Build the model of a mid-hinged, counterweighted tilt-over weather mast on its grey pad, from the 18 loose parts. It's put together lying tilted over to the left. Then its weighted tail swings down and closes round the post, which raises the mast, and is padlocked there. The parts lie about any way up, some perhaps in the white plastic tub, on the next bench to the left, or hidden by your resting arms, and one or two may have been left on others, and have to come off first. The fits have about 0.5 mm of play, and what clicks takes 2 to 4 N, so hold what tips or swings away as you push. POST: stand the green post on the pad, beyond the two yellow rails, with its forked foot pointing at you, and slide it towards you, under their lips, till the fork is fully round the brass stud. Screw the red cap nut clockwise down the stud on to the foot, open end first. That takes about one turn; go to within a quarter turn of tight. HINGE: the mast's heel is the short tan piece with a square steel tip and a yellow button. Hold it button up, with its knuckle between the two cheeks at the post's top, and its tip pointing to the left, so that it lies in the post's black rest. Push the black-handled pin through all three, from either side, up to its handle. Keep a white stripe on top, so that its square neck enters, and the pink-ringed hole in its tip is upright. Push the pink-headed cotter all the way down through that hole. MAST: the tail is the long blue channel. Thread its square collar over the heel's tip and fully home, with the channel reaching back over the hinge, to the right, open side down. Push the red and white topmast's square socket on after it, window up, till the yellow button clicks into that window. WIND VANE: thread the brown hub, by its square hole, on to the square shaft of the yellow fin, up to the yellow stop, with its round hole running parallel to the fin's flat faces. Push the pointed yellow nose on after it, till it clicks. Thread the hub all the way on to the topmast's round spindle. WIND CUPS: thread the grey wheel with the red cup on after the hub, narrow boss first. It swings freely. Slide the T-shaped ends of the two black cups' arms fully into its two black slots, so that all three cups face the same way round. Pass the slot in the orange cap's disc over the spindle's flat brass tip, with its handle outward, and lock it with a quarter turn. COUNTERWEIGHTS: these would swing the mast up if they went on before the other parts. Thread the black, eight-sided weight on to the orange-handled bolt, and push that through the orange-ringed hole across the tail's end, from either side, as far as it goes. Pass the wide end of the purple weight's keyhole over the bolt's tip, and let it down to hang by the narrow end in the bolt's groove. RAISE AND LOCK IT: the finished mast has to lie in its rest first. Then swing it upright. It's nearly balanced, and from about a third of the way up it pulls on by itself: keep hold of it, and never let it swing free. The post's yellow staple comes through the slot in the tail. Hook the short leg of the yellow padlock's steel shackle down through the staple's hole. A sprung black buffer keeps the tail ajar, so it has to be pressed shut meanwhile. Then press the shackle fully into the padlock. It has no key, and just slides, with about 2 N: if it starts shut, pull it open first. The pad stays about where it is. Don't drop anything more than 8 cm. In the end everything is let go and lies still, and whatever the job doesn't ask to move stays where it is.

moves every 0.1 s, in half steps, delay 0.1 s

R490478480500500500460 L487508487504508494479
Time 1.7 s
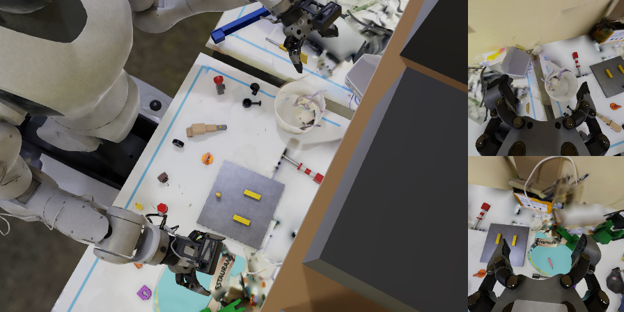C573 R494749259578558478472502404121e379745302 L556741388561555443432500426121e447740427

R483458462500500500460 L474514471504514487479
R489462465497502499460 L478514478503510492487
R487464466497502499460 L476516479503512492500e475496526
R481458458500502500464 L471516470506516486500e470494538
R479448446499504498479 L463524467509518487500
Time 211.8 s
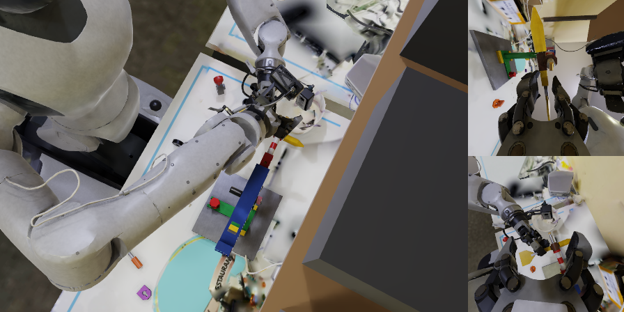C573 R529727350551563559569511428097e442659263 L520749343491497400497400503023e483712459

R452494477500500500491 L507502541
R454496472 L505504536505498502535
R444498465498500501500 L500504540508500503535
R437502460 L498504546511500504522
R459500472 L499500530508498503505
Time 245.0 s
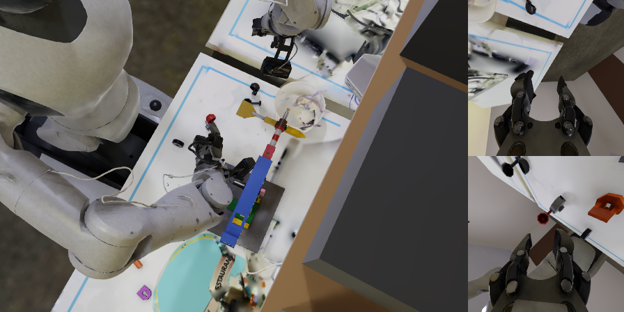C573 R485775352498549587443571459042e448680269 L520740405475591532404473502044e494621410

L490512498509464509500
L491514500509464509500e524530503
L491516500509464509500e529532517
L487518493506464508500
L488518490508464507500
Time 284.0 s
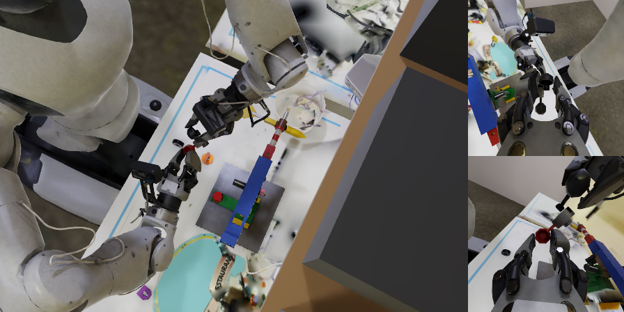C573 R475744329534499594586460469028e426674248 L478722331427554458442483579028e489625387

hold
L498500496502502499490
L497500495502506499490
L503500492
L506502490
L505504493
L503502496
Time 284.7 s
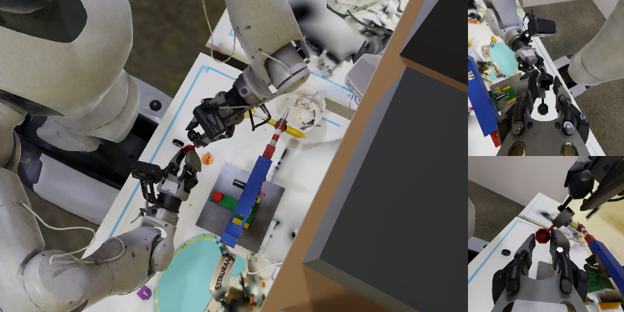C573 R475744329534499594586460469028e426674248 L478722329426555460443483580028e489625386

hold
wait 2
L502500495
L504502491
L505502493
L505502493
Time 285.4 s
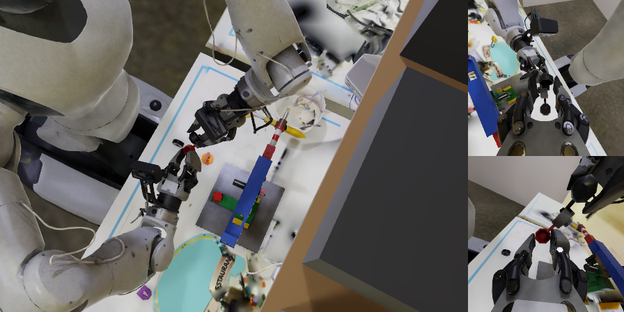C573 R475744329534499594586460469028e426674248 L479723328426555460443483581028e489626386

L506502490
L504502491
L503500496
hold
hold
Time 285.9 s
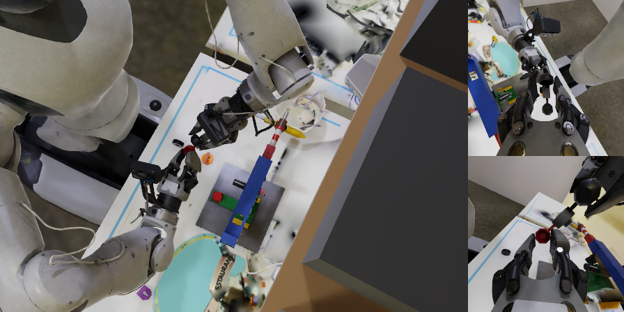C573 R475744329534500594586460469028e426674248 L480723327426554460444482581028e490628385

hold
L503500496
L504500494
L503500496
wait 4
L501498497500500500514
L501498497500500500511
L499500498500500500508
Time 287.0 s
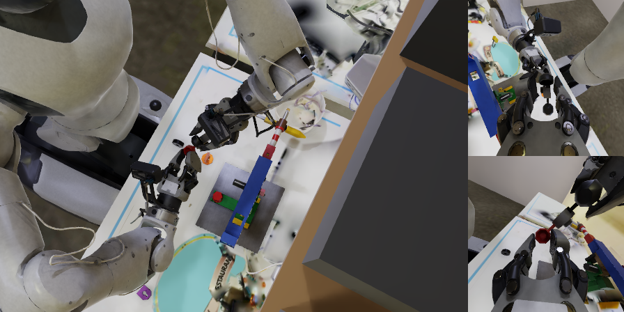C573 R475744329533499594586460469028e426674248 L481723326426554460444482581033e490628385

R505504497
R504504496
R504502496
R504502498
hold
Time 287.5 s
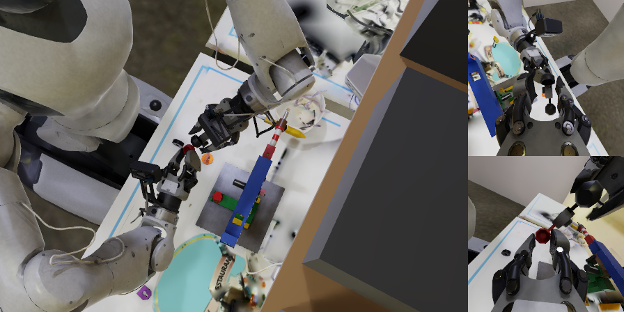C573 R475744329533499594586460469028e426674248 L481723326426554460444483581038e490628385

hold
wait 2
L522484512
L540470522
L550478537496496493540
L547492553495494489540
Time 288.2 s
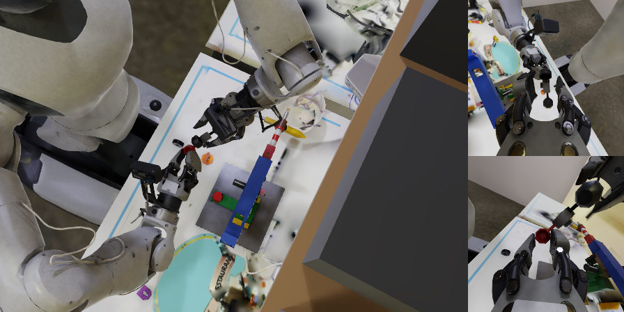C573 R475744329534499594586460469028e426674248 L485720329426554460444482581044e491627388

L524516562496492488540
L506534560495492487531
L494540559494492488519e507486546
L497522538495494491508e507492537
L497520538496494493500
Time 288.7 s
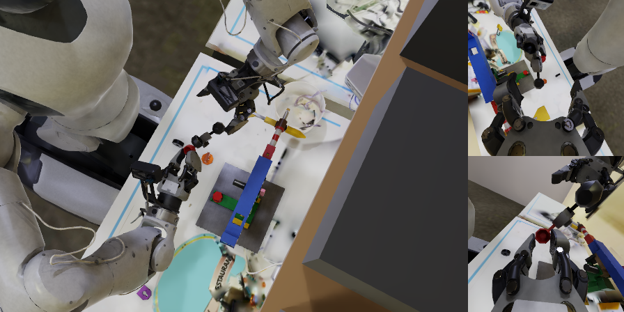C573 R475744329534499594586460469028e426674248 L488726343435560454438493578099e493623398

L498534548494494488500
L495542561495492485500
L497524538498494492500
L498526537495492487500e506496538
L504540547490488476500e508498552
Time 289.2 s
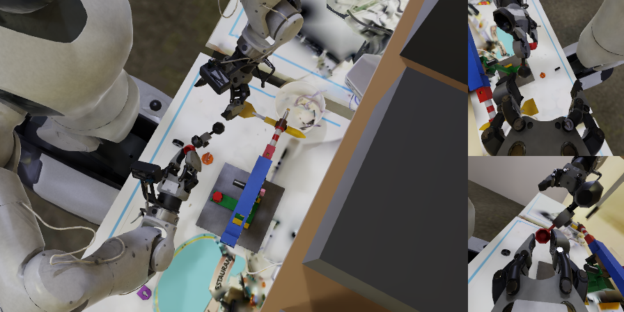C573 R475744329534499594586460469028e426674248 L487734354445565448434504575100e494622405

L498528544492490484500
Re491504496 L502524530491490482500
Re490504494 L510528529488486472500
L506528529488484472500
L508522521488484472500
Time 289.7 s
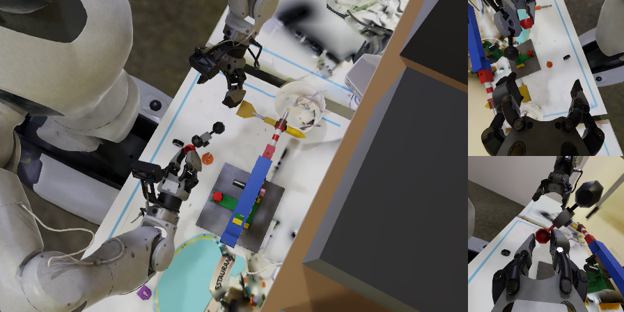C573 R475744329534499594586460469028e425674247 L489743362467569436430527566100e496622414

L509520513487484471500
L508520512487484471500
L506518508488486472500e522528520
L509516504488486472500e524534517
L510512497486484473500
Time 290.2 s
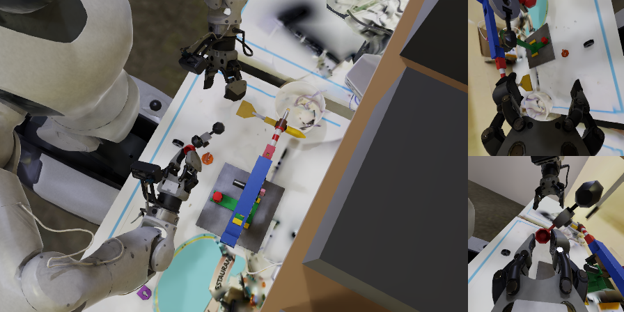C573 R475744329534499594586460469028e425675247 L493747364497565424434556551100e500627420

L508514498487484475500
L506512495489486474500
L505512493488486472500e533578582
L510506488486486471500e527594619
L519504488482482469500e519606605
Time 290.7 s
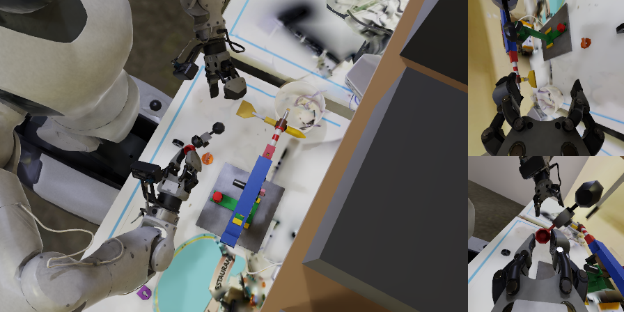C573 R475744329534499594586460469028e425675247 L497750362525553419449578535100e507644426

L521502489482480469500e516610566
L519506493485480470500
L513506495486484471500
L512506496486486471500e481612568
L513506503486484471500e468612574
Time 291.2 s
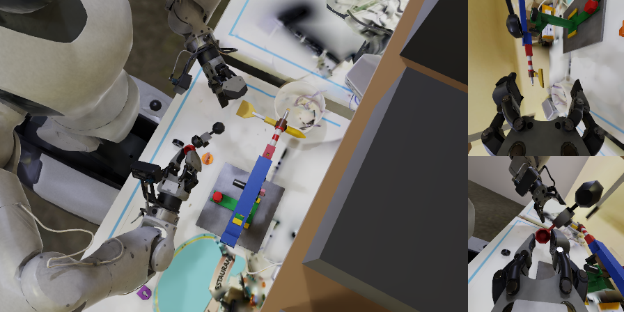C573 R475744329534499594586460469028e425675247 L501749359548531418469593518100e509667440

L518504509486480471500
L511500517486482471500
L503496523486486471500e459576539
L492490542493490481500e448540566
L490482561498492492500
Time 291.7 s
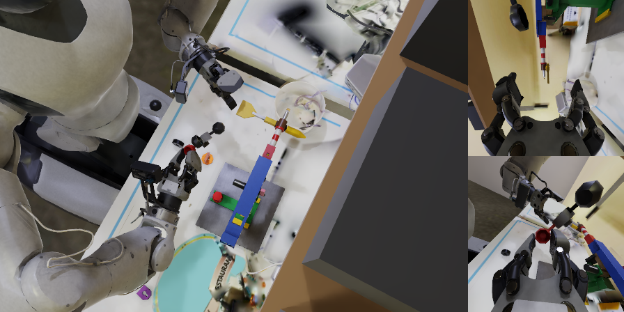C573 R475744329534499594586460469028e425674247 L504747363563505423494600502100e502688452

L493488539
L496500513e487500518
R526488489498506510490 Le488506515
R553476480494512519490
R539476485496508511490
